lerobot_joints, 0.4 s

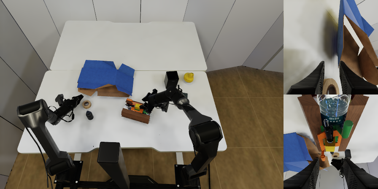R joints 18 100 -67 48 48 95, 336 -63 161, 17 63 -76, -96 26 0, 38. L joints 26 122 -41 55 -61 -70, 425 342 46, 85 -38 -36, 7 -60 79, 23. Camera -144 -48 997, 54 0 -84, 4 -100 3
{"right_j1.pos": 18.4, "right_j2.pos": 100.4, "right_j3.pos": -67.5, "right_j4.pos": 47.6, "right_j5.pos": 47.9, "right_j6.pos": 95.4, "right_grip.pos": 38, "left_j1.pos": 25.6, "left_j2.pos": 121.8, "left_j3.pos": -41.3, "left_j4.pos": 55.1, "left_j5.pos": -61.4, "left_j6.pos": -70.3, "left_grip.pos": 24}

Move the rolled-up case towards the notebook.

{"right_j1.pos": 18.4, "right_j2.pos": 100.4, "right_j3.pos": -67.5, "right_j4.pos": 47.6, "right_j5.pos": 47.9, "right_j6.pos": 95.4, "right_grip.pos": 39, "left_j1.pos": 25.6, "left_j2.pos": 120.8, "left_j3.pos": -42.3, "left_j4.pos": 55.7, "left_j5.pos": -63.1, "left_j6.pos": -69.6, "left_grip.pos": 24}
